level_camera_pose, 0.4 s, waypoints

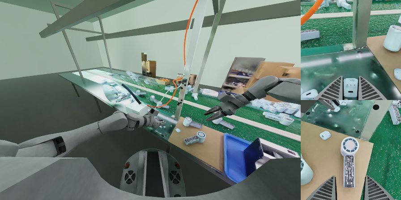R 428 423 483, -47 84 27, 30 -14 95, 50. L 110 516 526, 64 55 54, 65 0 -76, 25. Base. Camera 557, 0 50 87, 100 -1 0
R607606371453584527530486595050 L527629381564555554565500424025 B500500500

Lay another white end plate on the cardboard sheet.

R607606371453584527530486595051 L539629363577555533540500408021
